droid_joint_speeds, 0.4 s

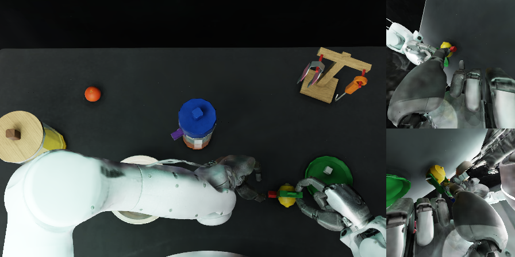R joints 32 -83 4 105 -69 -42 29, 283 -245 61, 18 78 -60, -98 22 -1, 10, tips -46 -83 194, -46 -103 195, -26 -72 102, -8 -80 92, 10 -87 83. L joints 98 -4 -41 95 -25 -28 -25, 307 -151 53, -40 -50 -77, 88 2 -47, 41, tips -48 72 195, -47 122 194, -23 77 100, -6 82 91, 13 89 80. Camera 243 18 951, 24 -1 -97, -3 -100 0

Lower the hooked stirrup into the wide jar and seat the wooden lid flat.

[0.00, 0.00, 0.00, 0.00, 0.00, 0.00, 0.00, 1.00, 0.000, 0.000, 0.000, 0.000, 0.000, 0.000, 0.000, 0.000, 0.000, 0.000, 0.000, 0.000, 0.000, 0.000, 0.000, -0.12, -0.58, 0.32, 0.31, -0.27, 0.33, 0.06, 0.56, 0.000, 0.000, 0.000, 0.000, 0.000, 0.000, 0.000, 0.000, 0.000, 0.000, 0.000, 0.000, 0.000, 0.000, 0.000]
